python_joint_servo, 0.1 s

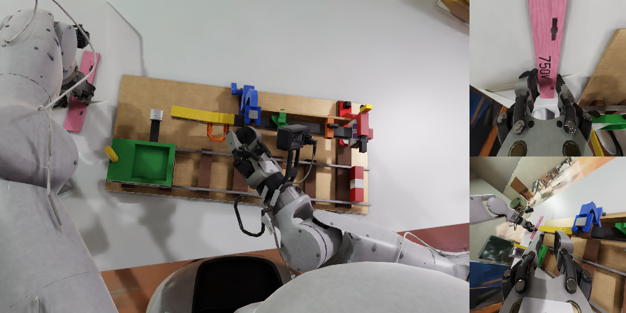R joints -66 -67 15 -106 -16 37 -26, 366 92 167, 84 50 -20, 28 -73 -63, 24. L joints 7 -61 46 -30 -34 -15 -51, 494 425 13, 1 0 -100, -16 -99 0, 32. Camera 155 195 868, 23 -14 -96, -3 -99 14
right.servo_j([-1.154, -1.168, 0.260, -1.852, -0.278, 0.648, -0.454])
right.gripper.move(0.024)
left.servo_j([0.123, -1.067, 0.794, -0.531, -0.600, -0.264, -0.887])
left.gripper.move(0.032)

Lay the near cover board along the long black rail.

left.servo_j([0.119, -1.063, 0.795, -0.537, -0.597, -0.263, -0.885])
left.gripper.move(0.000)
